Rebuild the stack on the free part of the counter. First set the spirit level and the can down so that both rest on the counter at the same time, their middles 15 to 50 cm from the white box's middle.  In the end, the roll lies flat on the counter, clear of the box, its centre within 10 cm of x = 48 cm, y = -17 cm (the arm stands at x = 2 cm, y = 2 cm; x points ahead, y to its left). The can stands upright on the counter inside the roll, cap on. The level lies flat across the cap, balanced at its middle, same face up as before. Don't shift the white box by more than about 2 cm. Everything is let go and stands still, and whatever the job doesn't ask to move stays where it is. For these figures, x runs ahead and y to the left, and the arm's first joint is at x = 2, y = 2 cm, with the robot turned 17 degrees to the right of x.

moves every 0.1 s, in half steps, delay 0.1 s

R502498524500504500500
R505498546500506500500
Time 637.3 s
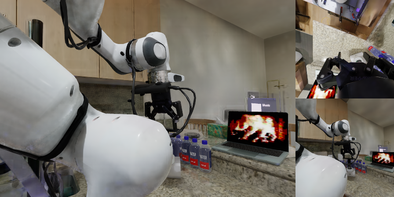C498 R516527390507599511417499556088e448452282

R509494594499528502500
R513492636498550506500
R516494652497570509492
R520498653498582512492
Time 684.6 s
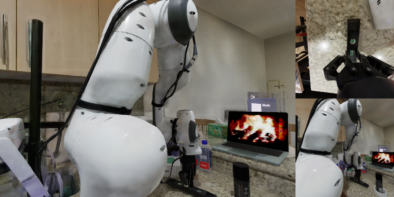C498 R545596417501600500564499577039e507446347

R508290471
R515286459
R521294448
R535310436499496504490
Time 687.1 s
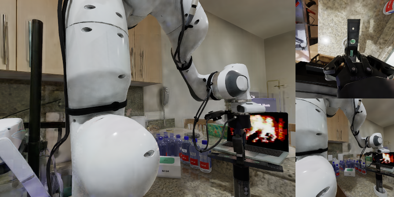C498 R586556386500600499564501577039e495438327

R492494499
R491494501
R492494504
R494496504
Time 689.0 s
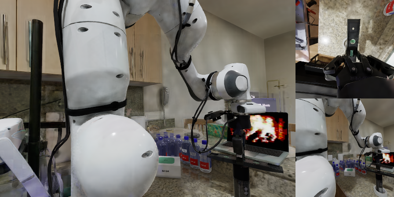C498 R585556385500600500564500577047e494437327

R505506504499500502520
R503488503499500502510
R503466503
R504426501
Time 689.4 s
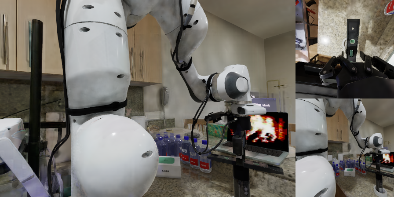C498 R586556385500600500564500577066e495437327

R498392499
R493366495
R488352492
R486374491
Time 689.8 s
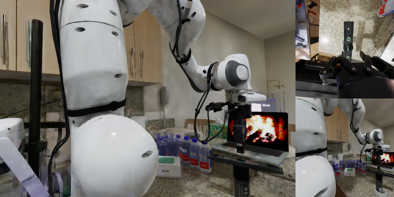C498 R587544387501600501563499577066e492437325

R485402488
R487444489
R487472489
R489488490
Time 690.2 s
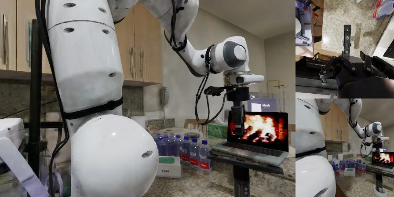C498 R587531387502600501563498577066e487436323

R489492490
R489492490
R489490490
R493490491
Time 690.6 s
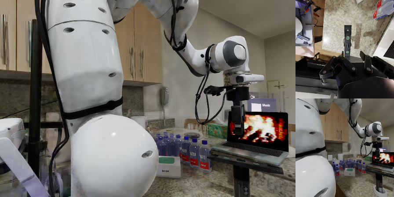C498 R586530386501600501563499577066e487436323

R496490494
R498492495
R499496497
hold
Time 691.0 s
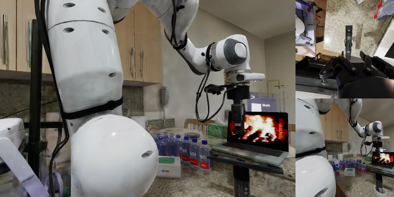C498 R586529386499600500564500577066e487436323

hold
hold
hold
hold
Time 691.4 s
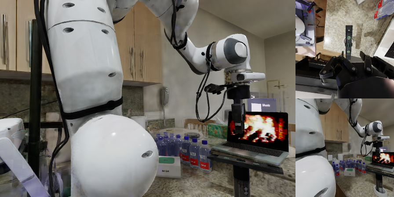C498 R586529385499600500564500577066e487436323

hold
hold
hold
hold
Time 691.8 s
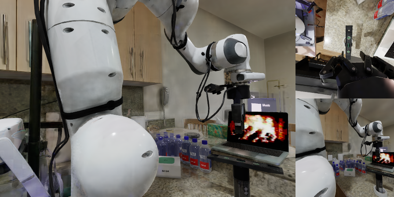C498 R586529386499600500564500577066e487436323

hold
hold
hold
hold
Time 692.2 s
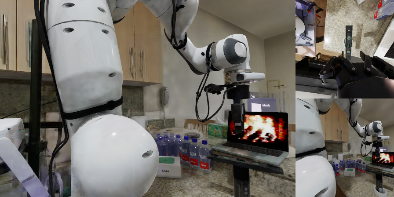C498 R586529386499600500563500577066e487436323

done
